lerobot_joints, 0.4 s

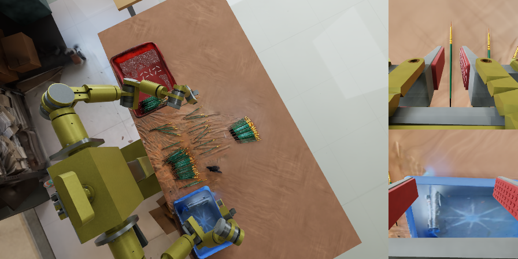R joints -59 84 -108 116 26 -143 -148, 403 -424 127, -3 2 -100, 2 -100 -2, 83. L joints -128 -93 136 -84 -17 104 -48, 562 239 56, 21 0 -98, 1 -100 0, 20. Camera 426 -26 1287, 4 7 -100, 89 -46 0
{"right_j1.pos": -59.0, "right_j2.pos": 84.2, "right_j3.pos": -107.8, "right_j4.pos": 115.8, "right_j5.pos": 25.8, "right_j6.pos": -143.0, "right_j7.pos": -148.0, "right_grip.pos": 100, "left_j1.pos": -127.8, "left_j2.pos": -92.9, "left_j3.pos": 136.5, "left_j4.pos": -83.9, "left_j5.pos": -16.9, "left_j6.pos": 103.6, "left_j7.pos": -48.5, "left_grip.pos": 24}

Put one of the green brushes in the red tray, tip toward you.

{"right_j1.pos": -59.0, "right_j2.pos": 84.2, "right_j3.pos": -107.8, "right_j4.pos": 115.8, "right_j5.pos": 25.8, "right_j6.pos": -143.0, "right_j7.pos": -148.0, "right_grip.pos": 100, "left_j1.pos": -127.5, "left_j2.pos": -92.9, "left_j3.pos": 136.7, "left_j4.pos": -83.7, "left_j5.pos": -16.8, "left_j6.pos": 103.1, "left_j7.pos": -48.4, "left_grip.pos": 24}
